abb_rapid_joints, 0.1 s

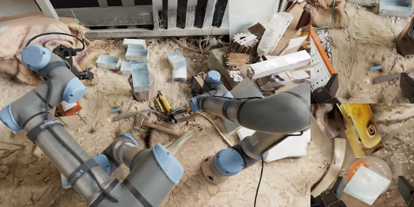R joints -70 -95 -134 -43 89 -70, 408 -303 26, -3 -2 -100, 100 -1 -3, 80. L joints -45 -53 -112 -84 71 39, 371 371 408, 46 2 -89, 3 -100 0, 88. Camera -146 21 1004, 52 0 -85, -4 -100 -3
T_ROB_R: MoveAbsJ [-70.4,-95.1,-134.1,-42.8,89.5,-70.3], vmax, fine, tool0;
T_ROB_R: g_MoveTo 79.9;
T_ROB_L: MoveAbsJ [-44.6,-53.4,-112.0,-83.8,71.3,39.2], vmax, fine, tool0;
T_ROB_L: g_MoveTo 87.6;

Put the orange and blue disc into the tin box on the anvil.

T_ROB_R: MoveAbsJ [-70.4,-95.7,-134.3,-42.1,89.5,-70.2], vmax, fine, tool0;
T_ROB_R: g_MoveTo 80.2;
